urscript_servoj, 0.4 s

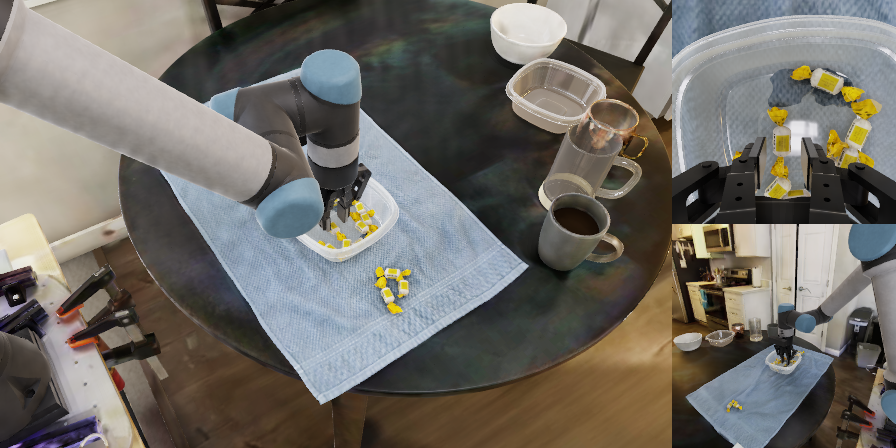R joints -197 -67 115 -138 -90 -107, 549 -23 43, 1 0 -100, 100 0 1, 27. Camera 219 -508 768, 35 51 -79, 82 -57 0
servoj([-3.4310, -1.1640, 2.0016, -2.4129, -1.5690, -1.8625])
rq_move(174)

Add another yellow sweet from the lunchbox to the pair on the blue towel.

servoj([-3.4300, -1.1364, 2.0074, -2.4409, -1.5694, -1.8618])
